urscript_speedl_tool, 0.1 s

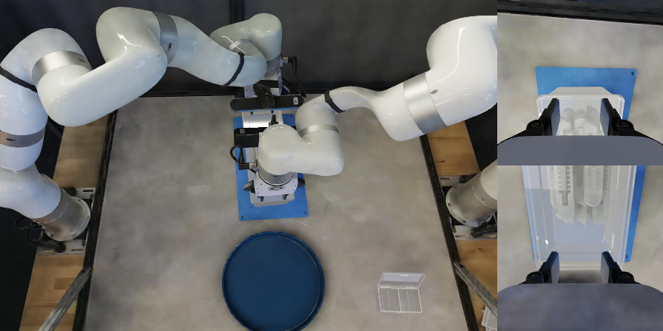R 54 884 343, 0 100 4, 100 0 8, 49. L 30 885 602, 0 100 -4, 100 0 9, 50. Camera 978, -1 90 43, 100 1 0

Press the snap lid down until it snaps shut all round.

speedl(in_tool([0.001, -0.002, 0.009, 0.00, 0.00, 0.00]), a=5) # right
rq_move(111) # right
speedl(in_tool([-0.002, 0.003, 0.004, 0.00, 0.00, 0.00]), a=5) # left
rq_move(110) # left
